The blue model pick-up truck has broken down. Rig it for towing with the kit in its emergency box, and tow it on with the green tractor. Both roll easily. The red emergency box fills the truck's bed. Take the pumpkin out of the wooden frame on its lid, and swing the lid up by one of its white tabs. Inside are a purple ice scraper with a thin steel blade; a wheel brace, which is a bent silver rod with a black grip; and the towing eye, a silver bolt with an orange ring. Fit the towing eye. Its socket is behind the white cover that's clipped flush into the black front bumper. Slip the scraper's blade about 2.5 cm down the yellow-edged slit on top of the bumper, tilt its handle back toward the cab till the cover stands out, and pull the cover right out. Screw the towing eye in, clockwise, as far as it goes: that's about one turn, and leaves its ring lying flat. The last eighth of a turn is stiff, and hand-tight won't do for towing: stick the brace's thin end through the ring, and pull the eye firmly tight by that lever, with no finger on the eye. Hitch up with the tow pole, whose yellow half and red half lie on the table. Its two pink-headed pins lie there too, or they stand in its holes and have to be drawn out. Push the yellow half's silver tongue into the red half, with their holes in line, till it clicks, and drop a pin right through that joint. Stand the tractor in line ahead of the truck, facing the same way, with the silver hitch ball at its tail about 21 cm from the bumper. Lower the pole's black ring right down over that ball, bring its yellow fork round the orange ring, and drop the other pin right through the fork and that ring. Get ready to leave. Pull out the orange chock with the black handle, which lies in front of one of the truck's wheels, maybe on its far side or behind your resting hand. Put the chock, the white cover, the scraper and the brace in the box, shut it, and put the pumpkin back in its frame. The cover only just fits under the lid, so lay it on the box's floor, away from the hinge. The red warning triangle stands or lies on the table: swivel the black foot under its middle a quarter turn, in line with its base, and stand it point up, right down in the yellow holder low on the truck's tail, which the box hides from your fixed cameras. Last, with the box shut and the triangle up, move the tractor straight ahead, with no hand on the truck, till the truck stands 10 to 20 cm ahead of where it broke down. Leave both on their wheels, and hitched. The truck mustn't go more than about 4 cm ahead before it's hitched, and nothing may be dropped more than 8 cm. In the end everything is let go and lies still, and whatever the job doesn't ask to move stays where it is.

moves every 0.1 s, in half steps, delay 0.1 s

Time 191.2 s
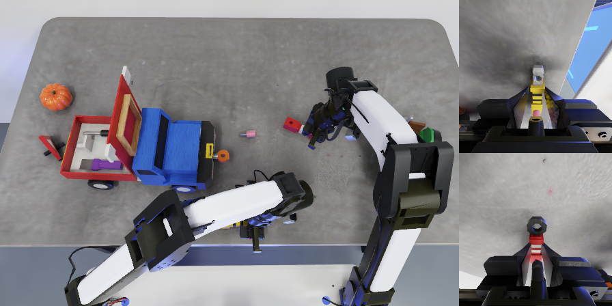C566 R552702354473595514456500410018 L508709293468595499503500400032

R486504431498476506490 L508498503499500468500
R486502431501476506490 L511496502500500467500
R486502431502478504490 L512496500502502468500
R486500431503478502490 L512496500500502467500
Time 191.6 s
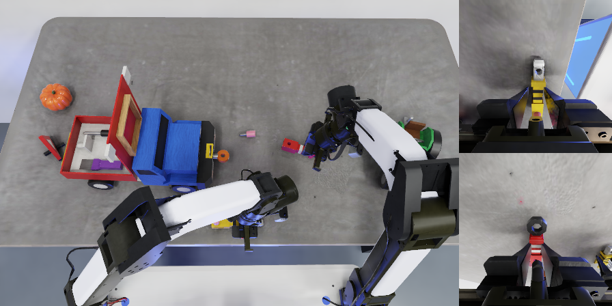C566 R550702340468594508469497405018 L507709294485599499503499400032

R486500431504480501490 L512496500500502467500
R487500432504480501490 L512494503499500468500
R486500434504480498490 L513494502500500467500
R486500431505482496490 L512494500500502467500
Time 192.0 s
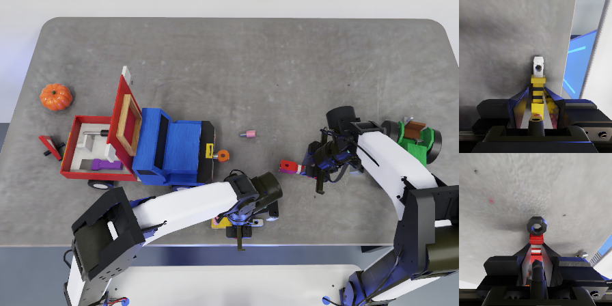C566 R547702325466594505481498402018 L507709294503600499503499400032

R487500432504484493490 L513494502500502467500
R487500432504486491490 L515494503501502465500
R487500432503486492490 L513494502501502465500
R487500432501488491490 L515494503500502467500
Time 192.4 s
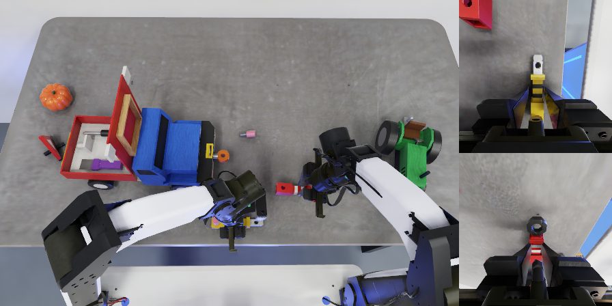C566 R544702311469595503492501400018 L506709293521598499502499400032

R486500434499492494490 L515494503500502467500
R486500438496494499490 L513494502501502469500
R489500447494496501490 L512494500502502475500
R491500456496496499490 L509494501502502479500
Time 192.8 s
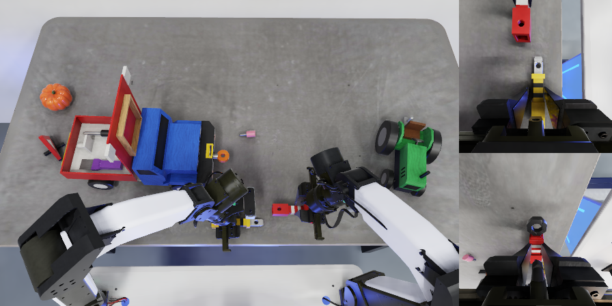C566 R541702298470595501499500400018 L507709294538593500502499400032

R493500471 L507496500501502484500
R497500486 L507496500499500490500
L507494500
L506496499501500496469
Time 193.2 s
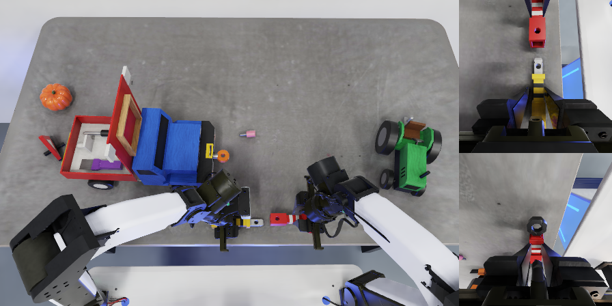C566 R540702294470595499500499400018 L508708294544590500501499400032

L506496499501500496469
L506496499499500497480
L504496498499500497481
L504496498499500497481
